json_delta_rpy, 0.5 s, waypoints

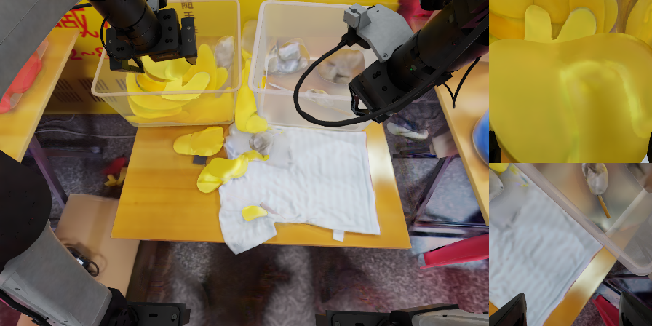R 337 -172 219, 34 6 -94, 59 -79 17, 64. L 427 173 197, 34 -6 -94, 12 -99 11, 95. Camera 48 9 551, 45 3 -89, 4 -100 -2

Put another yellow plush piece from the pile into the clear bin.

{"right": {"position": {"x": 0.1, "y": 0.0, "z": 0.2}, "rotation": {"roll": 0.0, "pitch": 0.1, "yaw": 0.0}, "grip": 0.66}, "left": {"position": {"x": 66.2, "y": 15.5, "z": -64.7}, "rotation": {"roll": -0.3, "pitch": 1.0, "yaw": -1.3}, "grip": 0.93}}
